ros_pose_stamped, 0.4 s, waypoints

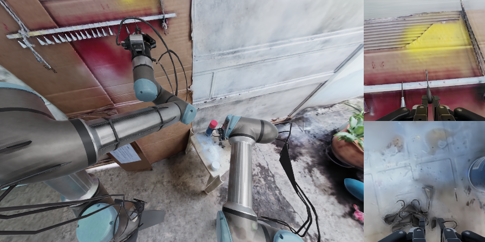R 704 -258 45, -10 9 -99, 94 33 -6, 20. L 666 262 1004, 92 29 27, 33 -94 -10, 10. Camera 72 -6 1214, 57 11 -81, 12 -99 -6
right_pose: {position: {x: 0.7036, y: -0.2585, z: 0.0450}, orientation: {x: -0.580, y: -0.812, z: -0.008, w: 0.066}}
right_gripper: {position: 0.0202}
left_pose: {position: {x: 0.6665, y: 0.2622, z: 1.0035}, orientation: {x: -0.601, y: -0.062, z: -0.780, w: 0.163}}
left_gripper: {position: 0.0103}

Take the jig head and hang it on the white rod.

right_pose: {position: {x: 0.6925, y: -0.2296, z: 0.0231}, orientation: {x: -0.581, y: -0.813, z: 0.009, w: 0.041}}
right_gripper: {position: 0.0208}
left_pose: {position: {x: 0.6923, y: 0.2722, z: 1.0027}, orientation: {x: -0.600, y: -0.057, z: -0.780, w: 0.167}}
left_gripper: {position: 0.0000}
